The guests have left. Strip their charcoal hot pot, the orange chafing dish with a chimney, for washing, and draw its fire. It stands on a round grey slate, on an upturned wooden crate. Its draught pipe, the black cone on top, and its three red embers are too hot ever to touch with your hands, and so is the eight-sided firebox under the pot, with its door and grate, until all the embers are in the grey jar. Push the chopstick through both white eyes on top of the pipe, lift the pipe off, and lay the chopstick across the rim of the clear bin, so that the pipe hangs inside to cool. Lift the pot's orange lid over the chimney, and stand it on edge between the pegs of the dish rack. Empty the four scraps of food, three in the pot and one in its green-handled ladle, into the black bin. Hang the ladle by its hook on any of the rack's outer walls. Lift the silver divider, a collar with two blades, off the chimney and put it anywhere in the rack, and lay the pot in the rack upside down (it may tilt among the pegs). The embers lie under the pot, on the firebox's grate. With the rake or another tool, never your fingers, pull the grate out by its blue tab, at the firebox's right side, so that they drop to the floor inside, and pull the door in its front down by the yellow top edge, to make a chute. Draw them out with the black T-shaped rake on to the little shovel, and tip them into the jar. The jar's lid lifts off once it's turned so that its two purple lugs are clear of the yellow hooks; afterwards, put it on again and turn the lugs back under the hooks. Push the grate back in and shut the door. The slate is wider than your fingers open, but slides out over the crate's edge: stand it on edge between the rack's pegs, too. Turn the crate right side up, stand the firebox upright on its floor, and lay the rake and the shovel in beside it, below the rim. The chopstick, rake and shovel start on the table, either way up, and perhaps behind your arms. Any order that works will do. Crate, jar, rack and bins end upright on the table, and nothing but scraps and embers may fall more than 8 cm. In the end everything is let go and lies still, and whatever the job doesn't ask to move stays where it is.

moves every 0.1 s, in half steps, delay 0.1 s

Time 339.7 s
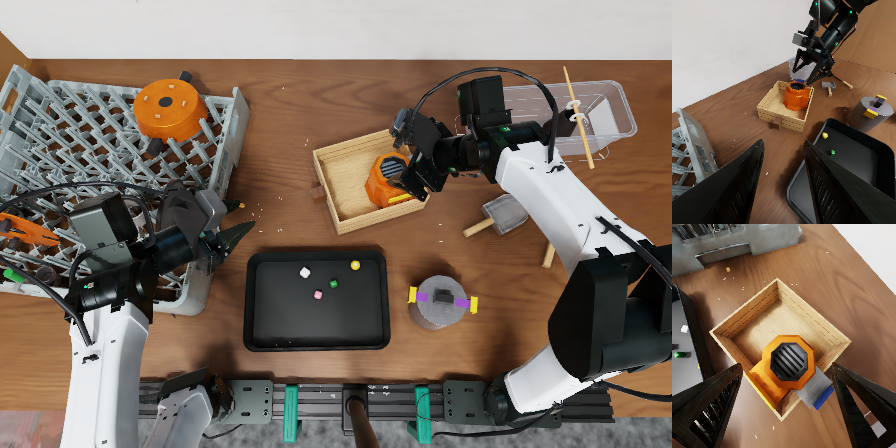C570 R526663336442576529543499590089 L462647303573538556561499421039

R540462484497538498500
R539488486494548499500
R540512480488556497500
R538520476485558498500
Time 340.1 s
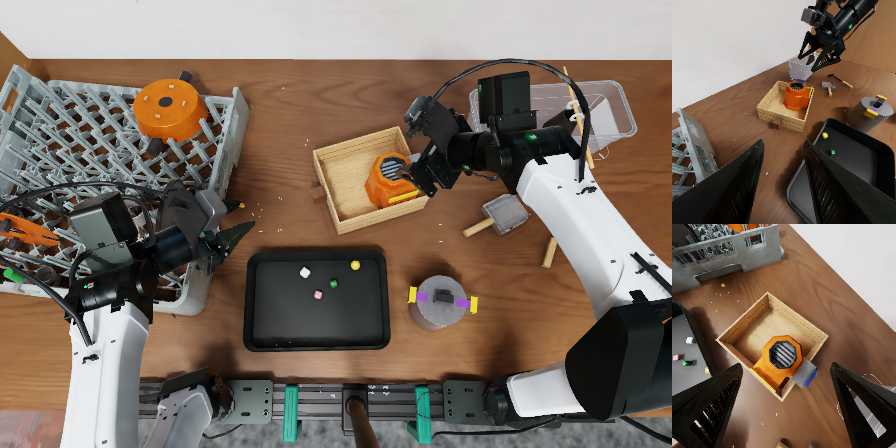C570 R530655335445574540556497583089 L462647303573538556561499421039

R541520478485560498500
R539518477487562499500
R543518479487562499500
R546518478487564499500
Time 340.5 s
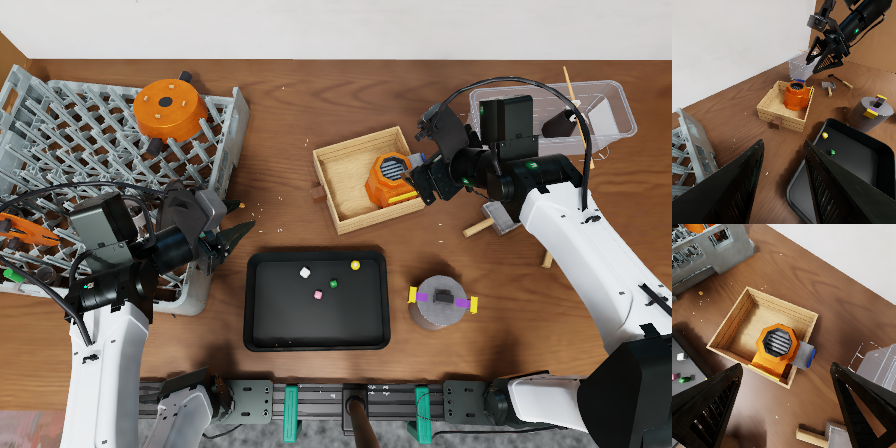C570 R535658332456575549575501566089 L462647303573538556561499421039

R547516479488564500500
R547516479489564498500
R547516479491564499500
R547516479491564499500
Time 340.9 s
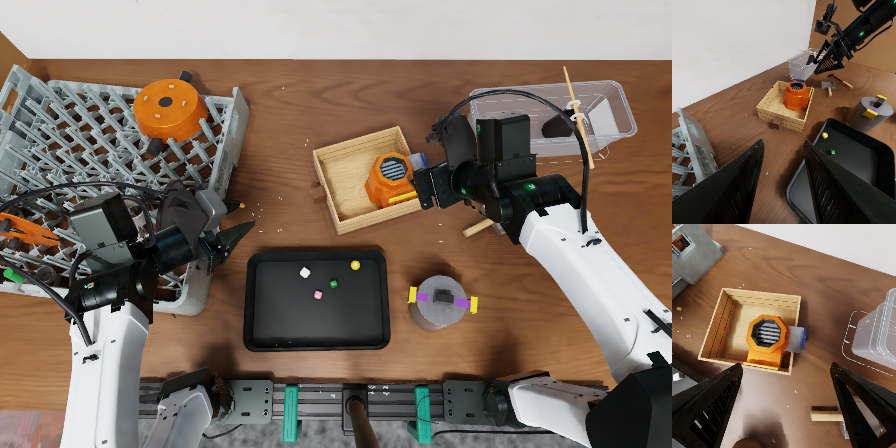C570 R540660329469577556590505543089 L462647303573538556561499421039

R550518479489564498500
R551518477490564497500
R553518474490564497500
R554518469490564497500
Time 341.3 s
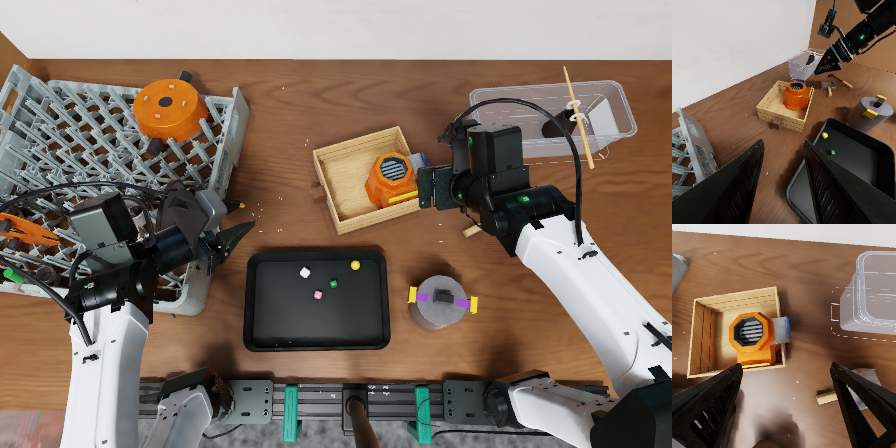C570 R545662327484579559598507517089 L462647303573538556561499421039

R554518472491564495500
R553518474491564495500
R552516480494564494500
R550512483496566495500
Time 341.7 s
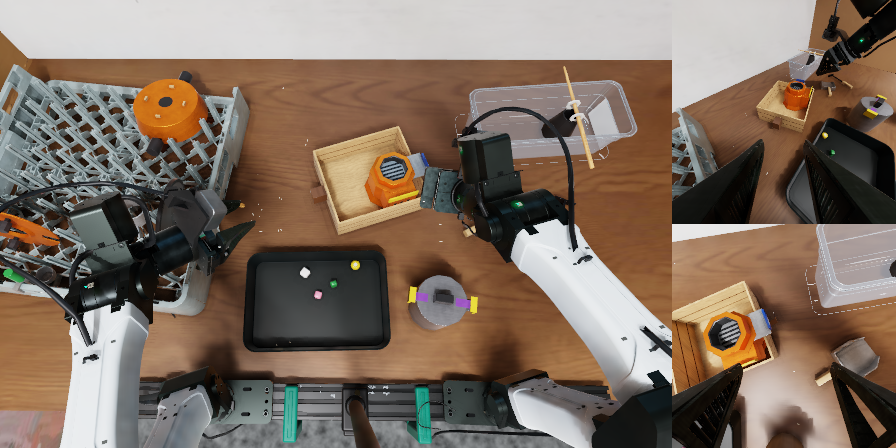C570 R550664324499582557599507490089 L462647303573538556561499421039

R549512485496564495500
R549510488496564495500
R548504489499564495500
R546498493501564494500
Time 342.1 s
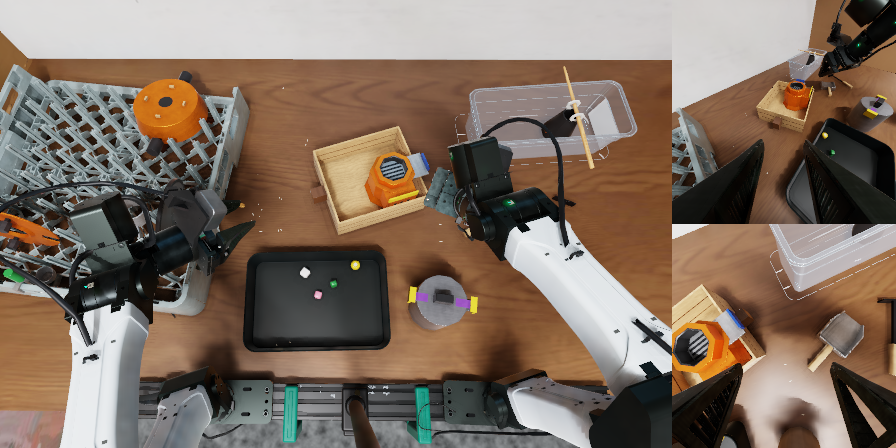C570 R556668320514585550593506463089 L462647303573538556561499421039

R546496493501564494500
R549496492502564492500
R554496492504564493500
R558496493504566493500
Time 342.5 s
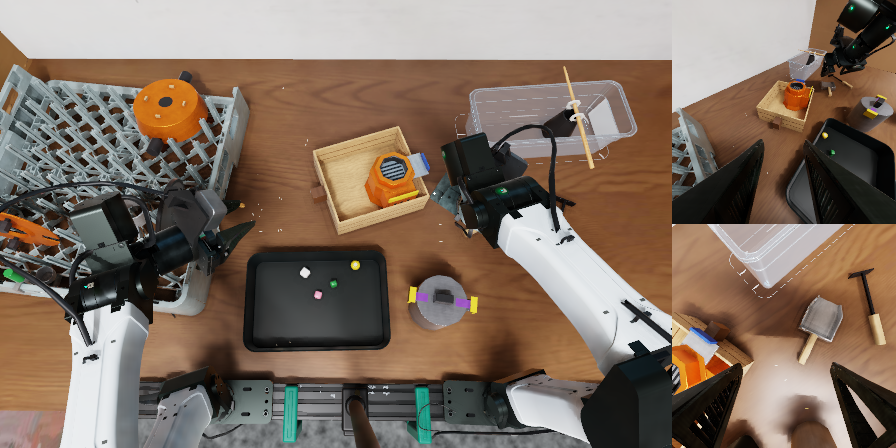C570 R561670317527587540579504439089 L462647303573538556561499421039

R556496492502566492500
R555498493503566490500
R548512498506550490500
R542520504506534490500
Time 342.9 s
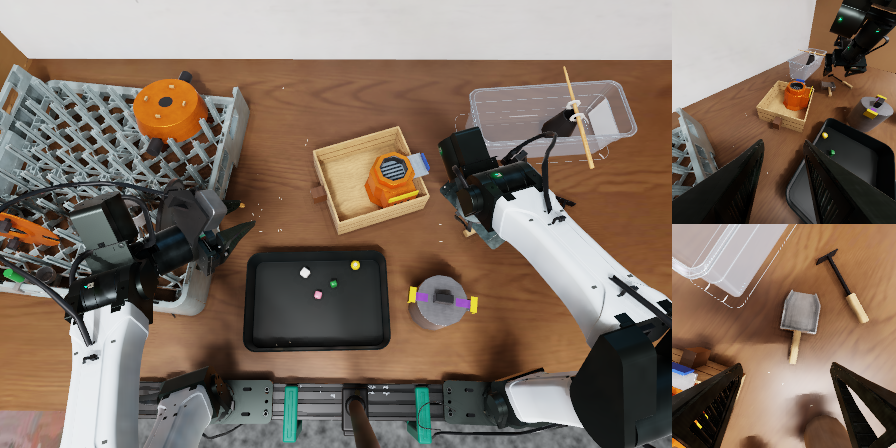C570 R565672315537588529559502419089 L462647303573538556561499421039

R539526498503522488500
R537530492498516487500
R537532485495514485500
R537528485495512485500
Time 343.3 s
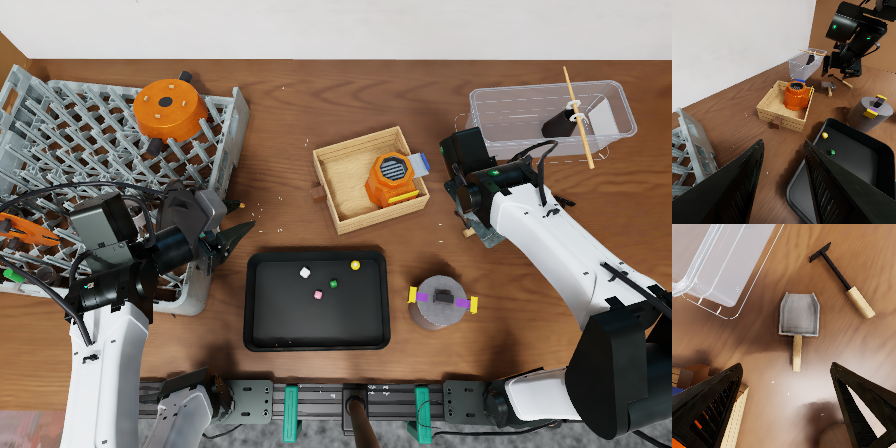C570 R567676316538588529552505415089 L462647303573538556561499421039

R534526486495512485500
R534524486494510487500
R533524485494510487500
R528518484493506489500
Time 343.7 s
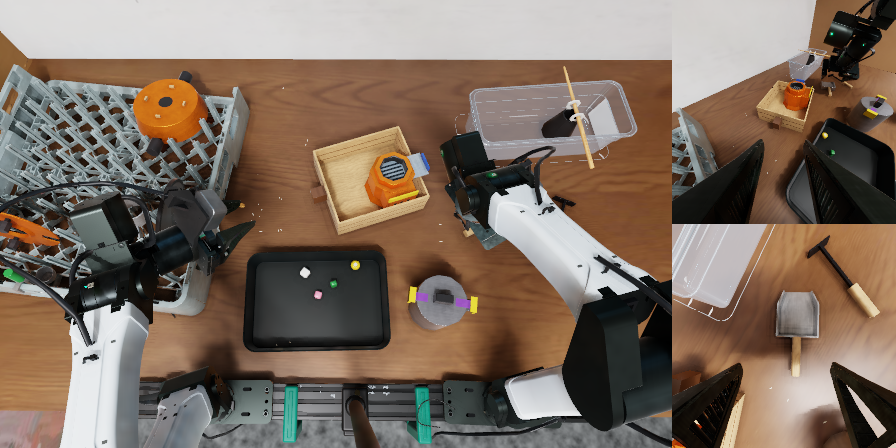C570 R568679316539588528550505413089 L462647303573538556561499421039

R522516483492504490500
R521512485492504490500
R521512485493504489500
R521512485493504489500
R521512485493504489500
R521512485493504489500
R521512485493504489500
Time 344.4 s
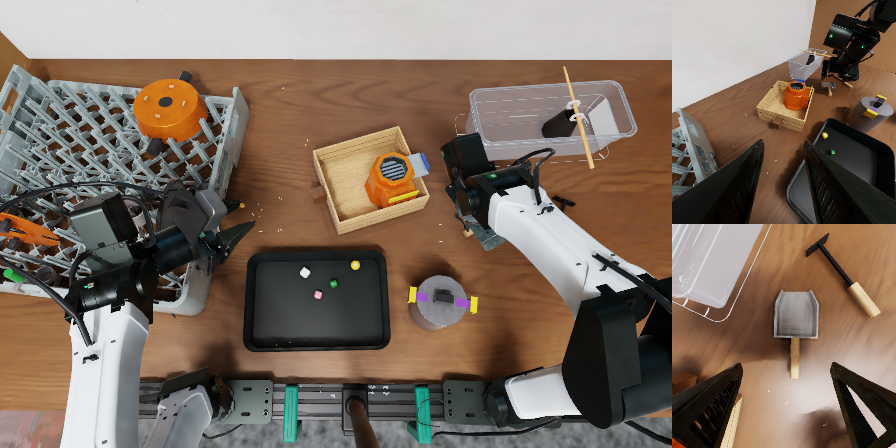C570 R569680316539588527550504413089 L462647303573538556561499421039

R519508488495504490500
R517502491498504492500
R513498494499502495500
R508498495
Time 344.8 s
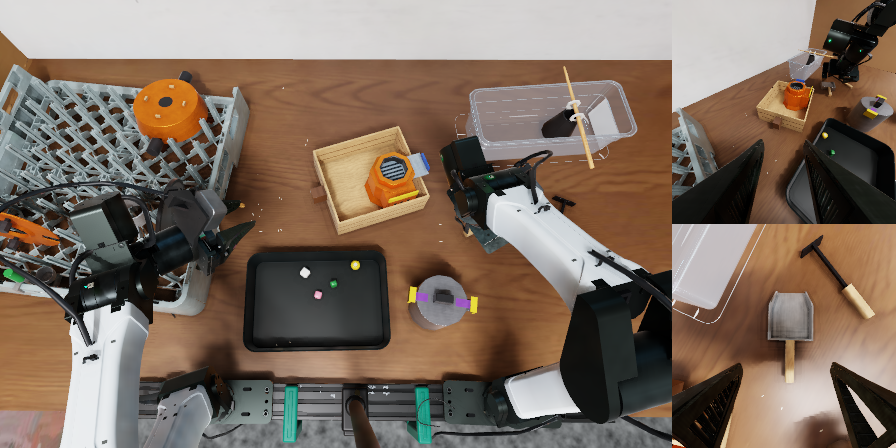C570 R570681315542587525549501413089 L462647303573538556561499421039

R503498499
hold
hold
hold
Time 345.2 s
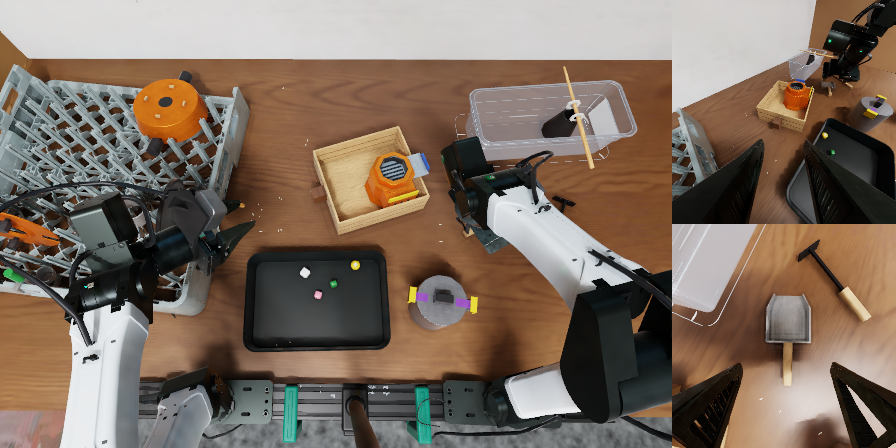C570 R571681315544587525549500413089 L462647303573538556561499421039

R504522500499502502460
R509540501499504502460
R513552498499504502466
R505538499499502502485
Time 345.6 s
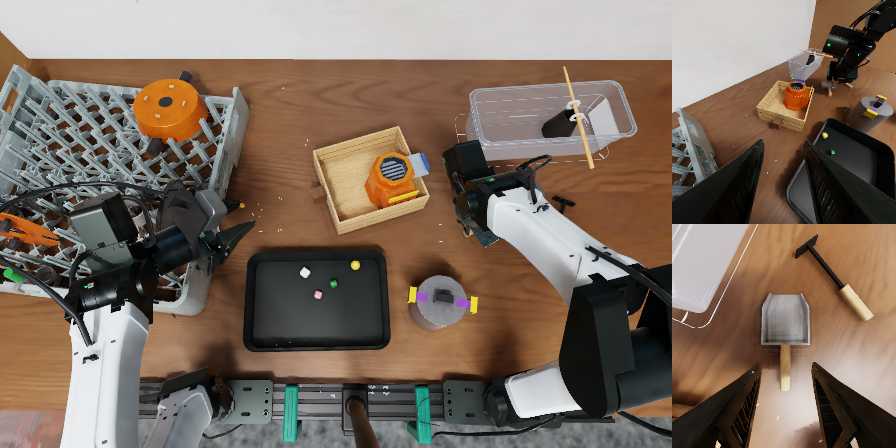C570 R572685314544587523547500412046 L462647303573538556561499421039

R504530500499500502493
R501528505
R502530504
R501528503
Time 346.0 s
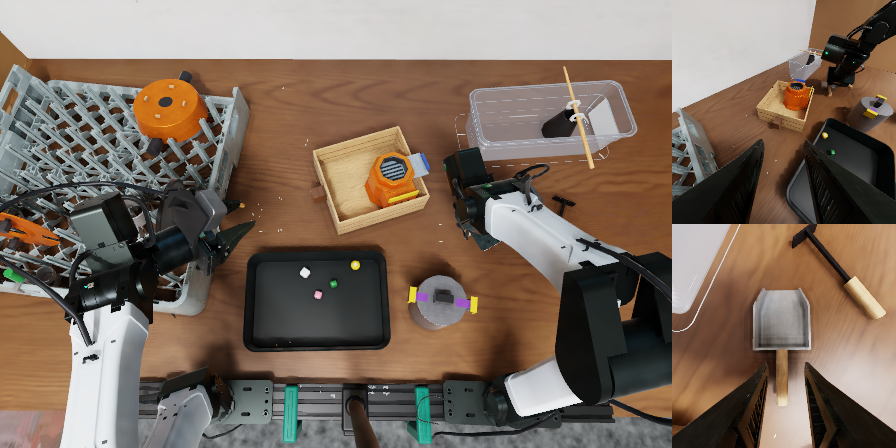C570 R574690314545587523546500411036 L462647303573538556561499421039

R498518503
R498516503
R499518506
R499522506
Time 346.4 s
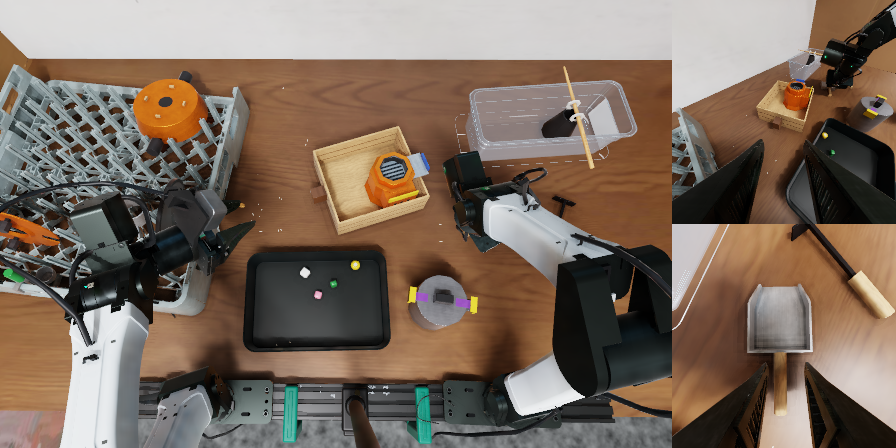C570 R574692314545587523546500411036 L462647303573538556561499421039

R500522504
R498516503
R498510503
R495506504
